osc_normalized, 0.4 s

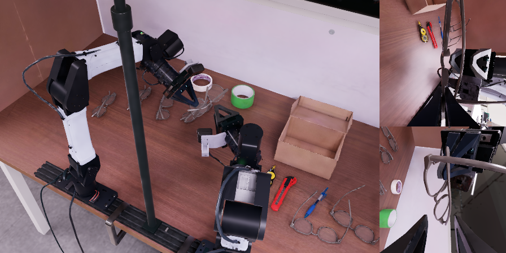R 296 -48 264, 58 81 7, -12 0 99, 34. L 293 30 268, -4 -84 -54, -29 -51 81, 4. Camera -430 -374 1021, 60 35 -72, 50 -87 0

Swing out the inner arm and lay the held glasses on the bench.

[0.000, 0.027, -0.002, -0.002, 0.000, 0.006, 0.27, 0.004, 0.001, 0.001, 0.005, 0.000, -0.001, 1.00]
